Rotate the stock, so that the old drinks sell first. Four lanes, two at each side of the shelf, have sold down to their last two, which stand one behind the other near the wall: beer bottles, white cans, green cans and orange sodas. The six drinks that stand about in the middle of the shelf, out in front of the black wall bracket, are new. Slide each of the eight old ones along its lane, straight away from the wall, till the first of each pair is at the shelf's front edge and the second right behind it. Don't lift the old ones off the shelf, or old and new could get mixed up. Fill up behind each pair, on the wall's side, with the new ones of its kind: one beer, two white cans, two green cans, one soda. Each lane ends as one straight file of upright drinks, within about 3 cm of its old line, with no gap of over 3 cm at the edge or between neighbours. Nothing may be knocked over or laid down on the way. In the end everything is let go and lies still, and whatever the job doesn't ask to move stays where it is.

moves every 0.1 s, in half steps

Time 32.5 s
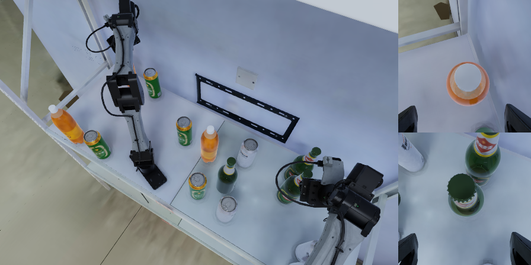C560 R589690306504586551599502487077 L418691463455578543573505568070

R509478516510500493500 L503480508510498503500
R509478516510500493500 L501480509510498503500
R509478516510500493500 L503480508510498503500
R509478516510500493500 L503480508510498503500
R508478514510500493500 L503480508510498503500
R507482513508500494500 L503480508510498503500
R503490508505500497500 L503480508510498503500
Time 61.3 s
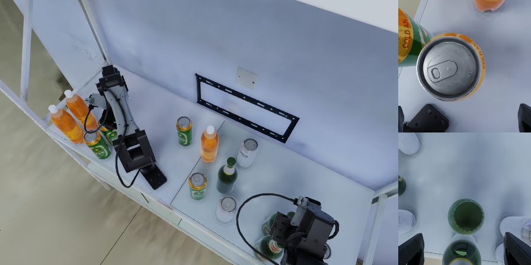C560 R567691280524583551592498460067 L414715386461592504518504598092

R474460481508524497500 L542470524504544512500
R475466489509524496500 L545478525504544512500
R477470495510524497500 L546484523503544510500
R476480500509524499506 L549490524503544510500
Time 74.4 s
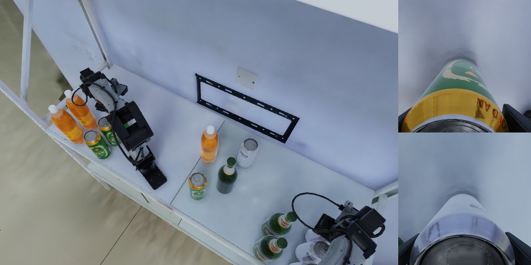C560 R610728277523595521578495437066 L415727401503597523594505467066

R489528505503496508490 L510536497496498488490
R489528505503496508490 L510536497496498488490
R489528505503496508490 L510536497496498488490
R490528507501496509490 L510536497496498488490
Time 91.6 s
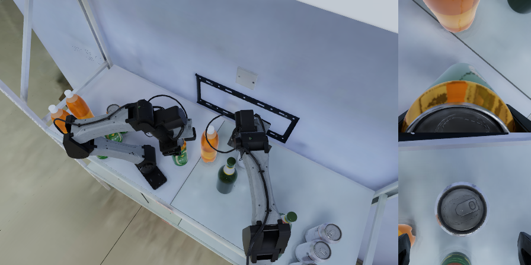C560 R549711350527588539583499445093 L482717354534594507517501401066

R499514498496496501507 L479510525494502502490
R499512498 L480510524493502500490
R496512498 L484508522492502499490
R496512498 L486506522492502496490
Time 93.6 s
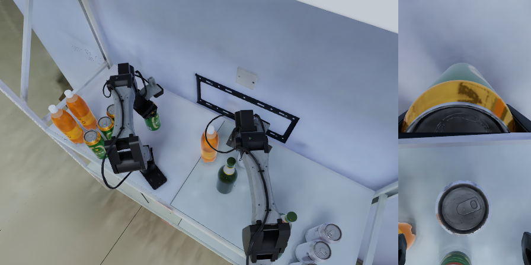C560 R549712350526588539584499446096 L452717397523593527568504427066

R499508498 L476484556507486485490
R499508498 L459486566504478485490
R499508498 L474486556508486487490
R499508498 L472486554508484487490
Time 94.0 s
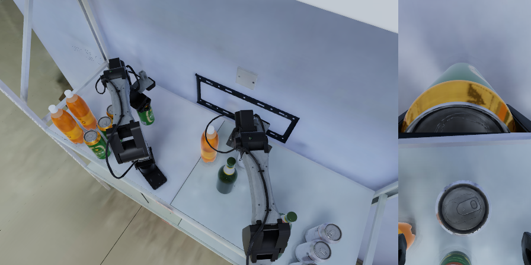C560 R549712350526588539584499446096 L444717405520593529577504436066

R499508498 L467486553508480487490
R500506500 L451486562508472487490
L467488553508478487490
L465494554510480490490
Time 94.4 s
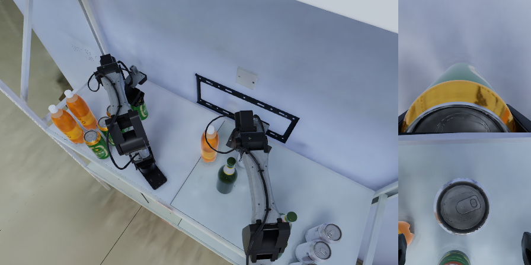C560 R549713350526589538584498446096 L436717411517593532584504445066

L459500556511480492490
L454504555510480493490
L458526547507482493490
L470540534504486492490
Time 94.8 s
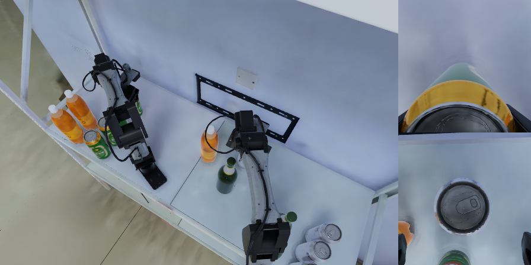C560 R549713350526589538584498446096 L428720417512593534589505455066

L482546523503490490490
L496550508498494487490
L507548500495498486490
L512536499498500487490
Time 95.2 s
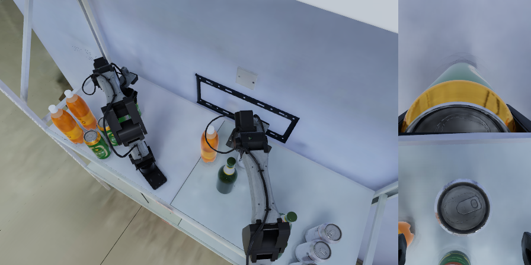C560 R549713350526589538584498446096 L425727418512594533591503458066

L513528501501500487490
L513526498499500488490
L514532495498500487490
L514534495498500487490
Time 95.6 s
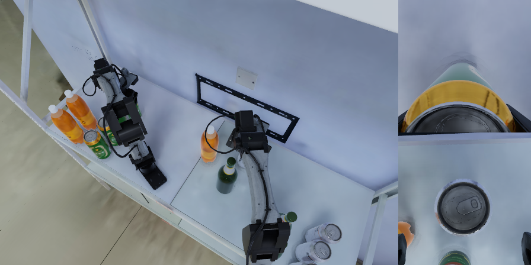C560 R549713350526589538584498446096 L425727418512594533591503458066

L516538491493500487490
L515542487491500487490
L517546483487500485490
L518550477485500486490
L516550478485500486490
L516548478485500486490
L516548478484500484490
L516548478484500484490
L516548478484500484490
L516548478484500484490
L516548478484500484490
L516548478484500484490
L516548478484500484490
R501512509 L522540479484500477527
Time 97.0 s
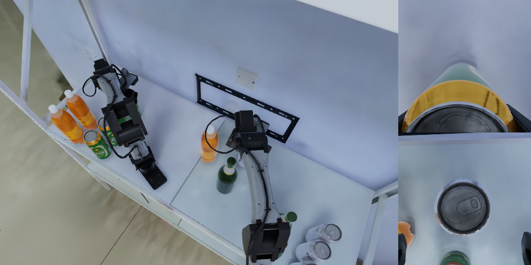C560 R549713350526589538584498446096 L425727417512593534591504459067

R504524519504498502500 L528532480483502470527
R511550529501498504500 L528530477485502472524
R517568534499498506500 L529518479487502475500
R519550530 L528510480490504480500
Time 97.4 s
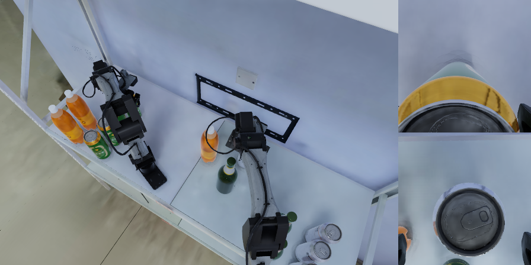C560 R550721353524590536585499447096 L425730417515594531591498460091

R523554525498502504500 L531504478489506478500
R520556525495502503500 L533498474489508478500
R514540520 L531500475489508478500
R512534513497500502491 L533484474491510477500
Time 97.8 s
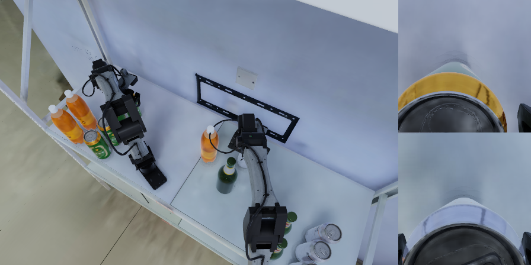C560 R552731356523592532585497447095 L426728417518594530591497458091

R511516509498500501491 L536468472490514475500
R510498507503502500460 L542444470495518476500
R508498504501502502460 L548434468500520476500
R507496503501502502460 L549458465495516476500
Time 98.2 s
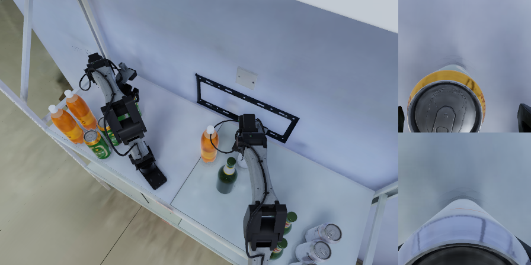C560 R553733356523592532585497447067 L428718416521592533588497453091

R507496503503502500460 L561462461495516476500
R507494503503502500460 L571464459498518477500
R507484510506502501460 L589470449497516475500
R508474514509502499490 L603478438494516475500
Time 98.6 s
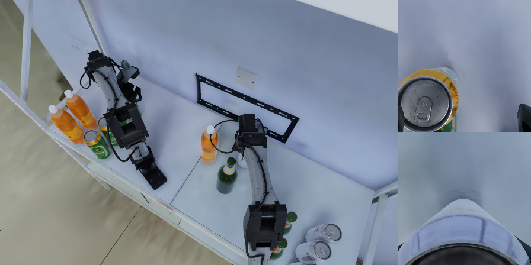C560 R553733356523592532585497447067 L432712413524591534586497449091

R509472516512502499490 L589492446490512475500
R511462519515502497490 L589506439487510475500
R512448523519504496490 L591514438483508476500
R512448523519504496490 L580516443484506477500
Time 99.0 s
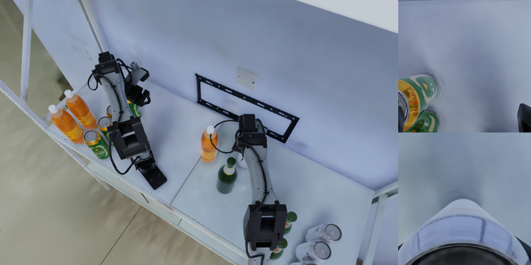C560 R553733356523592532585497447067 L445708407529589535581497441091

R512436516517502496490 L582510439483506480500
R511424509513502498490 L581510435483506483500
R511424509513502498490 L566516441481504484500
R517396507518502497490 L560516440481504487493
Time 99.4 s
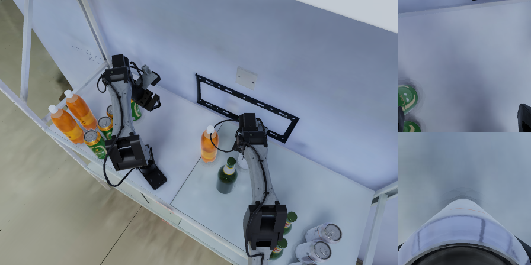C560 R553731355522593530585497447067 L455705401533588536577497437090

R523374505524500495490 L551520441479502491493
R523374505524500495490 L548524446478502494495
R532374500528498495490 L550520442479504495495
R535374494531498495490 L550518442479504495500
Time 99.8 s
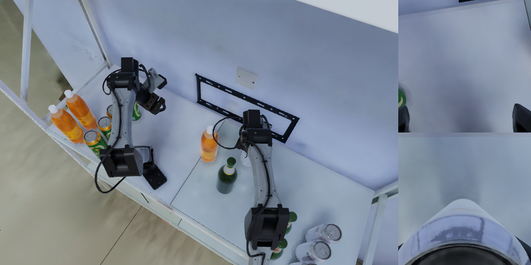C560 R555726355522593531585497448067 L462704396534587535575498433082

R548380488535496494490 L551516441480504497495
R556380485540494494490 L550514442480504497500
R566388475539492492490 L540514449482502498500
R572394473537492490490 L531514458483500500500
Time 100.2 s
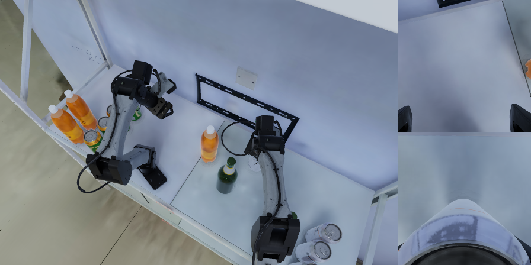C560 R563723347521592532586498450067 L470702389536587534570499428079

R565402478536492492490 L524514465484498499500
R563406475533492491490 L522510469487498499495
R562410473532490490490 L523504471490498500495
R562412470532490490490 L525502473490500500500
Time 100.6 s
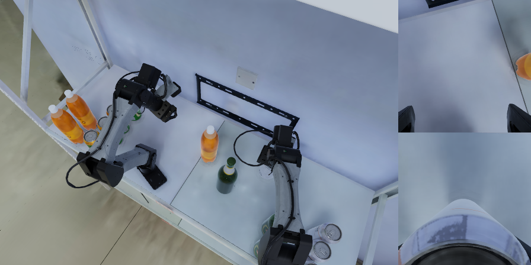C560 R573723338520592533587498452067 L475701385537587532568499427074

R566410465531490488490 L524500475492500499500
R569410466531492488490 L524500478493500500500
R567412469531492488490 L524502478493500500500
R566416468530490486490 L524502478491500501500
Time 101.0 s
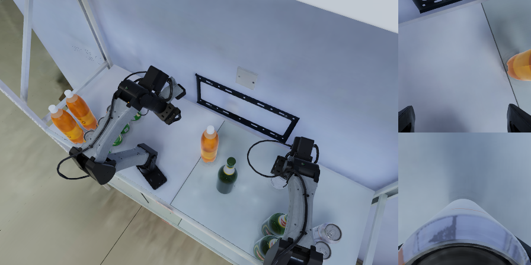C560 R584722328520592533588498453067 L479699382538587532565499424074

R566418468530490486490 L522502479493500500500
R564420466527490486490 L521502478493500500500
R567420467527490486490 L521504478492500503500
R567420467526488484490 L524504478492500503500
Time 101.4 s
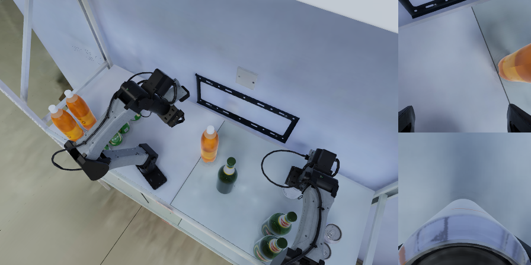C560 R595722319519592533589498454067 L483697378541586532563499422074

R564422466526488484490 L522506479493500505500
R563424465526488484490 L524508478492500506500
R563426465524488483490 L524508478492500506500
R562426466524488483490 L525508480492500506500
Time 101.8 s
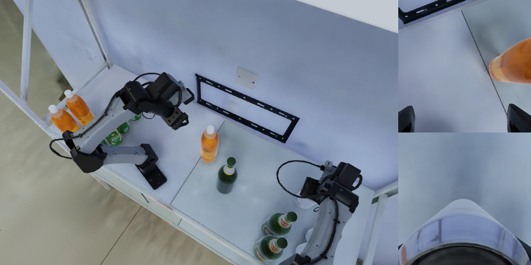C560 R605722309519592533589498455067 L487696375542585531560499420074

R567434469526490481490 L524508478493500507500
R569442473525492480490 L523508476495500506500
R573450478525492480490 L524506475496502508500
R554444496525492480490 L514510485496498508500
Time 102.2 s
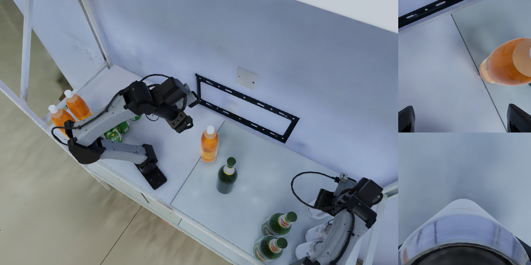C560 R615724300520592534589497455067 L491694371544585530556500417074

R548460502523494481490 L519508482496500508500
R547484503521496485490 L525508473494502509500
R541490505520498486490 L526508471496504508500
R533490508517500490490 L533506464495508511500
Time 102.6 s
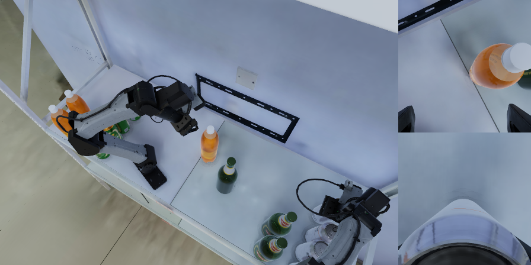C560 R619729296520592534589498454067 L496693366546584528553499415074

R531484512518502487490 L538506460498510511500
R525470521520500486490 L529506469498506511500
R521466522518500487490 L527510469498508511500
R522462524518500487490 L522512472498506511500
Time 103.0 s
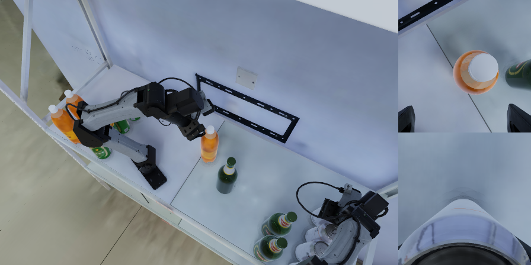C560 R620732295520592533588498453067 L503691361546585525547500412074

R522460524520500486490 L517508476500506510500
R517470520516500488490 L515510477498506511500
R513478518514500492490 L510516483498506511500
R510480515513500493490 L503518488499504513500
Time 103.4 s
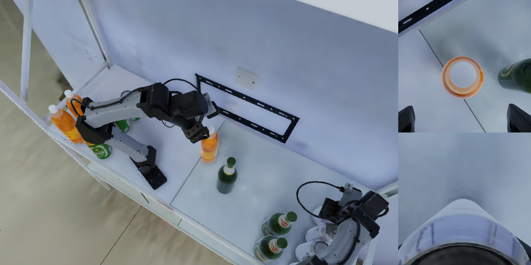C560 R621732296521591535588497454067 L506690358548585523544500410074

R506486508509500496490 L500514493500504510500
R503492505508500497490 L499506498500502507500
R500496503504500499490 L498504501501500504500
R496500498503500500490 L498502501502500503500
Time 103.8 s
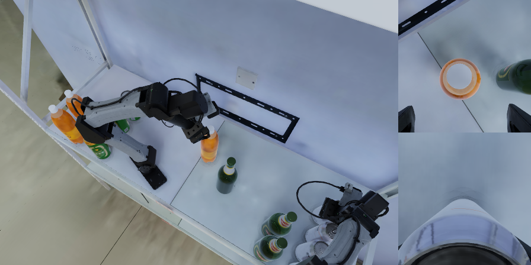C560 R621732296521591536589497454067 L506688357549584524543500410074

R494506495502502503490 L498502501504502502500
R491510491499502506490 L498498504
R493510493
R493510493 L497504500
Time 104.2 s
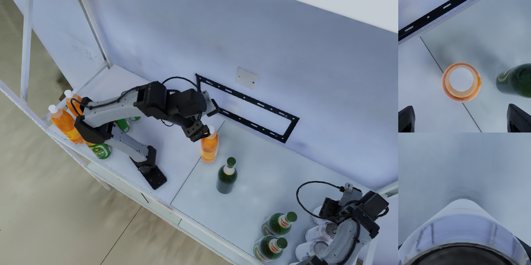C560 R621732296521591536589497454067 L507686358552582525544500410074

R493510493 L498512497502504506500
R493510493 L496514498503504508500
R493510493 L496516498501502509500
R493510493 L496518498501502509500
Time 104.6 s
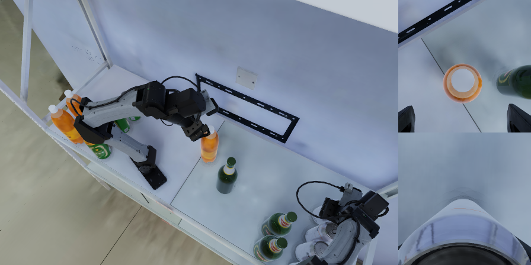C560 R621732296521591536589497454067 L506686358552581526544500410074

R493510493 L498518497501504509500
R493510493 L498518497500504510500
R493510493 L498518497500504510500
R493510493 L498518497500504510500
R493510493 L497518495500504510500
R493510493 L497518495500504510500
R493510493 L497518495500504510500
R493510493 L498518497500504510500
R493510493 L498518497500504510500
R493510493 L498518497500504510500
R493510493 L498518497500504510500
R493510493 L498518497500504510500
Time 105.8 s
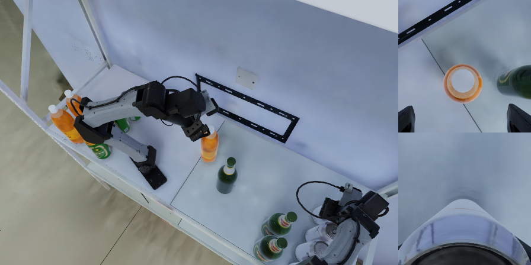C560 R621732296521591536589497454067 L507686358552581526544501410074

R493510493 L497518495499502508500
R493510493 L497516495499502508500
R493510493 L495514496499502506500
R493510493 L495514496499502506500
R493510493 L495514496499502506500
R493510493 L496512498
R493510493 L496512498
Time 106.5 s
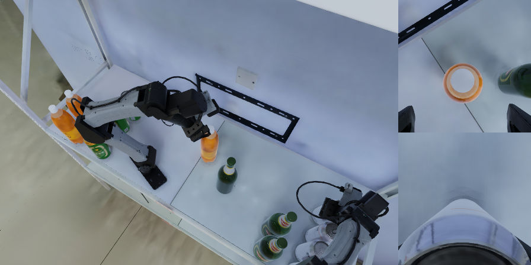C560 R621732296521591536589497454067 L507686358551582526543501410074

R493500497501500509490 L511518495497504502500
R493490500503500510490 L526522491493506497500
R500474507506500505490 L540544498493508497500
R512456516513500498490 L552560504494508499500
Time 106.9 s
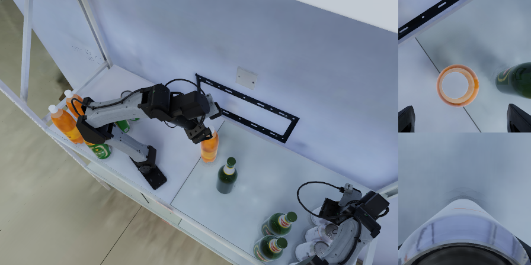C560 R620732295519592534589499454067 L509689357551583523540500409074

R501456509514502495490 L552576514495504503500
R491456501514502495490 L549578517495502503500
R490456500514502495490 L538552512
R486456498514502495490 L524536510497500500489
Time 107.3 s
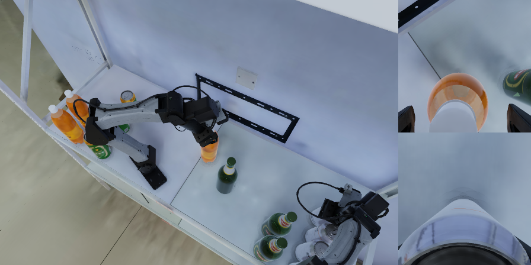C560 R619732295519592534589499453067 L514702360546586521540501408074

R485458496514502495490 L515526507498500501489
R485470493510504497490 L505524507498498504460
R485482493506504501490 L499522506497498507460
R482496488500504507490 L500514503498498504460
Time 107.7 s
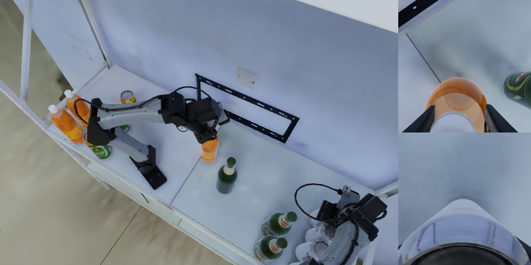C560 R618732293519592534589499454067 L515704361546586521540501408039

R475512479495504513490 L498512504498498504462
R485500489499504508526 L503504505499498498462
R494486499503504505526 L509498506499498496462
R496482501505504504523 L517486507502496489490
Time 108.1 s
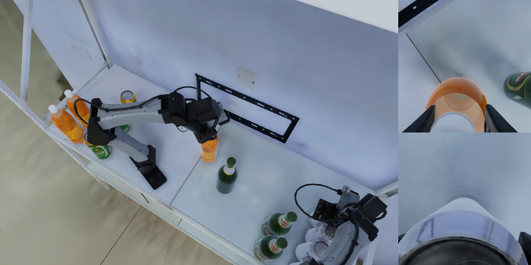C560 R617733293518592534589499454091 L515704361546586521540501408039

R501476504508502501500 L527474510502496482490
R496466501508500501500 L533464511503496476490
R490454497507498503500 L539454514505496472490
R483442487504494502500 L528454522507494473490
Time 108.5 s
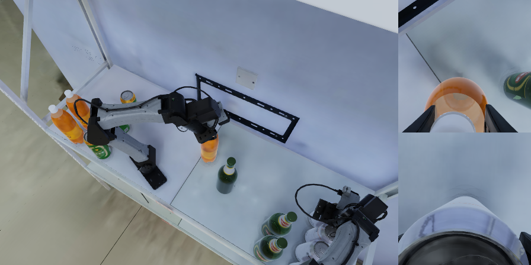C560 R617732293517593534589501454091 L515704361546586521540501408039

R476428480502490503500 L518454532510494476490
R470410475504488502500 L504452546510490476490
R463394472504486502500 L491450560511486475490
R456388483507486500500 L478446580515482472490
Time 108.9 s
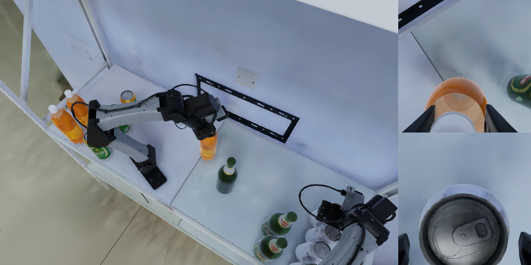C560 R615722290515593534591501458091 L513704365546586522544499410039

R450390492507486500500 L471440590516482471490
R438404503506488501500 L468440592516482471490
R432414512506488501500 L472438589519484472490
R438434513504490502500 L491438563518490470490
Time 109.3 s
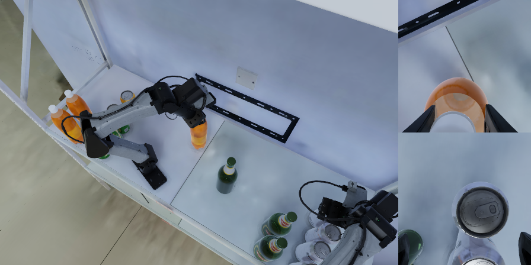C560 R610711291514592536593501463091 L503704379542586529556501417039

R436438517506492501500 L494438563519492472490
R437438518504496499500 L493434569521490470490
R443442516 L496434567522490469490
R441440517505498497500 L490430579526488471490
